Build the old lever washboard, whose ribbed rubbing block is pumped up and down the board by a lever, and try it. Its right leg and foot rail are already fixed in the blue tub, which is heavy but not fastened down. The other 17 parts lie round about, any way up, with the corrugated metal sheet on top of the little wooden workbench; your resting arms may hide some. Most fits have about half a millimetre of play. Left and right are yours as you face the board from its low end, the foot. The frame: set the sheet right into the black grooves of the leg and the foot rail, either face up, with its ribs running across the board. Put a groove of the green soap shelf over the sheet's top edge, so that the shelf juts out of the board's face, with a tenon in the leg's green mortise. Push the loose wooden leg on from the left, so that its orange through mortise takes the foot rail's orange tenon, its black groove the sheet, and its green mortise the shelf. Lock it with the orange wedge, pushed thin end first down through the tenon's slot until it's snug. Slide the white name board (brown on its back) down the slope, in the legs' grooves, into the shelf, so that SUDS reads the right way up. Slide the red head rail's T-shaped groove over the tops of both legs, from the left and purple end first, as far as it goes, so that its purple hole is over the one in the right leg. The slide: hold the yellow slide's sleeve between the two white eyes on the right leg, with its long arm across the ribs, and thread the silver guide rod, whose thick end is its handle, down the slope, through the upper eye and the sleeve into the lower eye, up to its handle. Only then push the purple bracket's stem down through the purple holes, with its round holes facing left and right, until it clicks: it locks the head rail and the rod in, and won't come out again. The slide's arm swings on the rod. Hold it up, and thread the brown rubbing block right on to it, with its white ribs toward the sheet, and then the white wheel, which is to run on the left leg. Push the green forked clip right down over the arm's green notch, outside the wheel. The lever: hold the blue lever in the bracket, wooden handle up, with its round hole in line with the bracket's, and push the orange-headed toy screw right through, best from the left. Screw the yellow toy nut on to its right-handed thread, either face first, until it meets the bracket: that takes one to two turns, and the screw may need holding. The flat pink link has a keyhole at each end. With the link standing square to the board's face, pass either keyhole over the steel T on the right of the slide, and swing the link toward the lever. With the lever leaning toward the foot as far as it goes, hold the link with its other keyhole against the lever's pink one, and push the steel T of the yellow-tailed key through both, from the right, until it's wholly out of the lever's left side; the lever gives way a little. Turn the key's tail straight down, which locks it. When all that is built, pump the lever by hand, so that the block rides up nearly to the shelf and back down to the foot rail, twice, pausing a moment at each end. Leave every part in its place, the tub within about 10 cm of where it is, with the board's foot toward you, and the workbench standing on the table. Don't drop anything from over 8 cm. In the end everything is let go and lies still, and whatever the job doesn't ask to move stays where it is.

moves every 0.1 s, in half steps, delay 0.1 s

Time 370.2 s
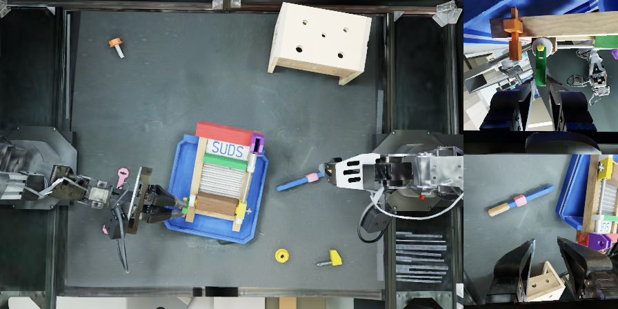C587 R553676253462593500408462493032 L477684228595519476530460586013

L501522511
L501526511
L501520508
L499514507
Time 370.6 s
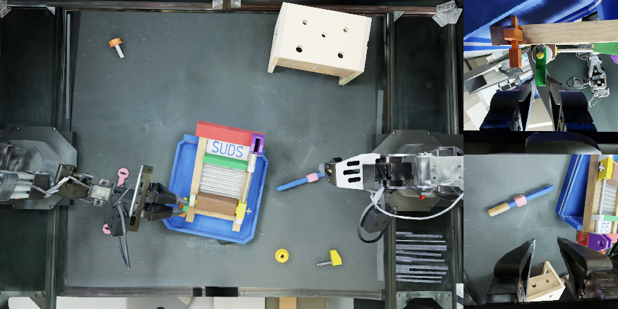C587 R553676253462593500408462493032 L477686229595520476530459586013

L499510504
L501510506
L501510506
L501510506
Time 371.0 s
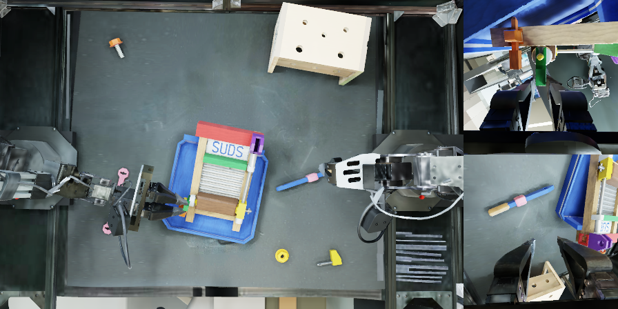C587 R553676253462593500408462493032 L477686229595520476530460586013

L499510504
L499510504
L500508503
L499508504
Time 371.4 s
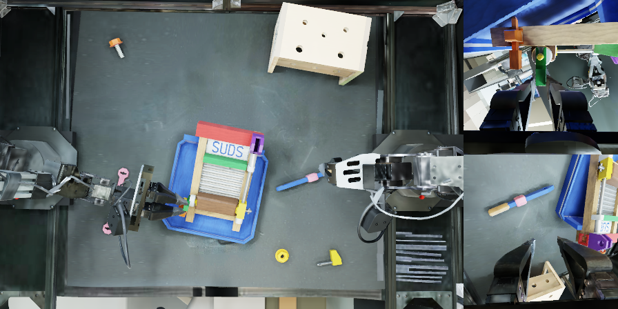C587 R553676253462593500408462493032 L477686229595520476530460586013

L499504502
L500498500500500500490
L499498502500500500514
L499498502500500500508
L500500503500500500505
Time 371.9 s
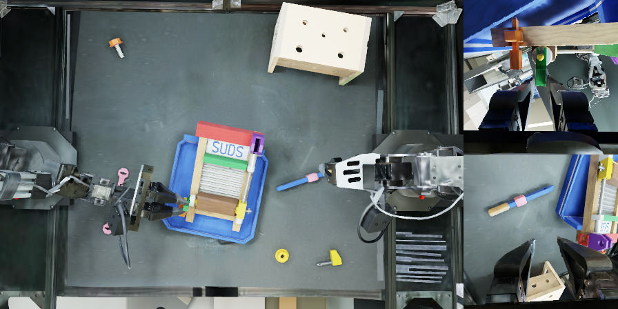C587 R553676253462593500408462493032 L477687229595521476531460586022

L503496500
L502496501
L502494501
L502496501
hold
L502496501
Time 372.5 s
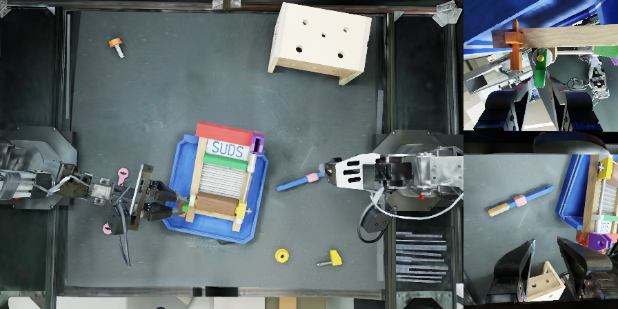C587 R553676253462593500408462493032 L477687229595520476531460586020

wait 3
R501510498497514495500 L477486512497498497507
R502520494495528491500 L454474525494494498507
R502524491493536489500 L462460546487488497500
R500522490492536491500 L480452559481482498500
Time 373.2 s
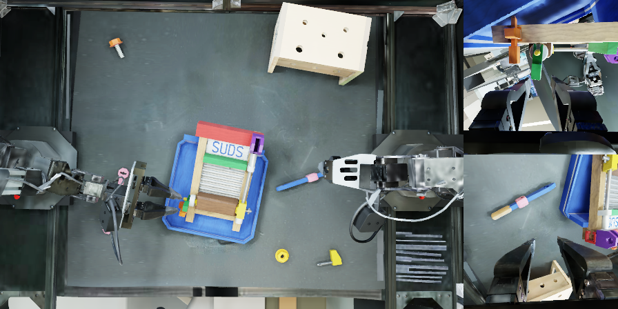C587 R554679252467594502406467509032 L472682233596518477528463589026

R499514494495526493500 L495466550484484500500
R499512494495524493500 L502470551483482502500
R498512493495526493500 L510470557480480502500
R496510492495524496500 L512470559480480502500
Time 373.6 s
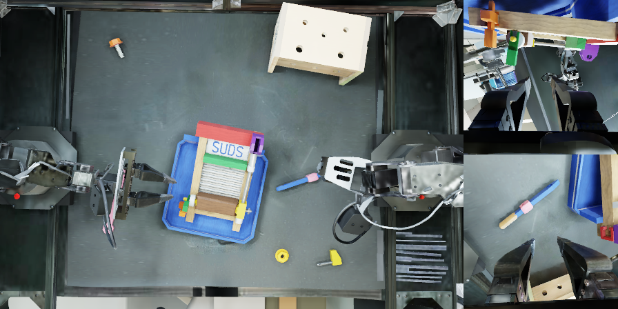C587 R555683252473596504408472527032 L472676243598516487517475595026

R495510491495526496500 L515470564480478502500
R495512491494530495500 L517468568477478502500
R495510493494524495500 L517472558480480502500
R495510493494526495500 L515476564479478504500
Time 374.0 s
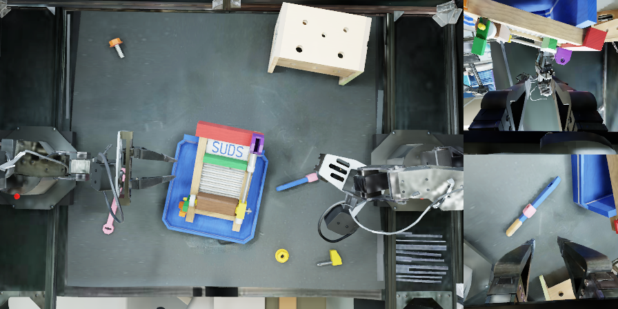C587 R555686251477597506413477543032 L474672254599517499503488599026

R496514492492532494500 L516476570476476504500
R496510492494526495500 L513482557482482503500
R495510491494528495500 L510484560481480505500
R496514489492534494500 L510488567475476508500
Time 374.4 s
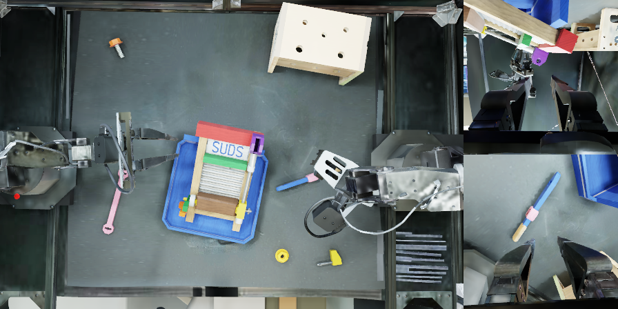C587 R555689250483598506421483559032 L475670264597521509490502600026

R495518488492538491500 L508490579471472510500
R495518488492540491500 L505494582471470510500
R496518489492540491500 L502498579473470511500
R496518489491540492500 L499502577471470513500
